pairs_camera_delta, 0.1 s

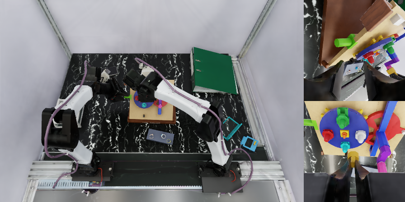R -22 -14 905, 1 -6 100, 100 -3 -1, 6. L -145 -27 977, 61 1 79, 67 -55 -50, 37. Camera 968, -1 -51 -86

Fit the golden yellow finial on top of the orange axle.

R: position x=-18 y=-3 z=+17 rotation rx=+3.1 ry=+1.0 rz=+2.8 grip=-6 | L: position x=+0 y=+0 z=+0 rotation rx=-0.1 ry=+0.0 rz=+0.1 grip=+1
